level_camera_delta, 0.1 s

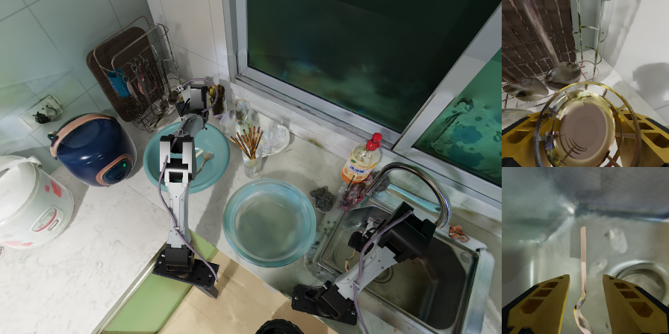R 430 1125 297, 11 95 28, 88 3 -47, 43. L -276 880 834, -46 48 75, 85 0 53, 61. Camera 981, -1 86 51, 100 1 0

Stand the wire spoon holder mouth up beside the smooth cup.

R498501499500500502499 L500500500500500500459
